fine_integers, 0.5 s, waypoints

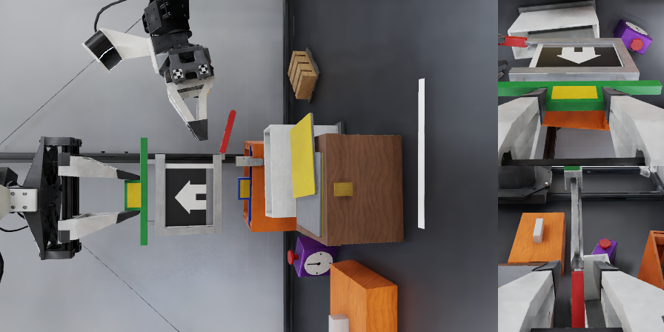R 171 -34 207, 3 97 -22, 100 -3 3, 24. L 168 52 303, 2 0 -100, 0 100 0, 40. Camera -297 11 227, 98 1 -17, -17 0 -98
17096,-3447,20695,-13817,-13788,-11364,2396,16791,5173,30305,48,31170,69,3988

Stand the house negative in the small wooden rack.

17022,21,22976,-13568,-13732,-11662,2436,16792,5170,30305,49,31163,46,0
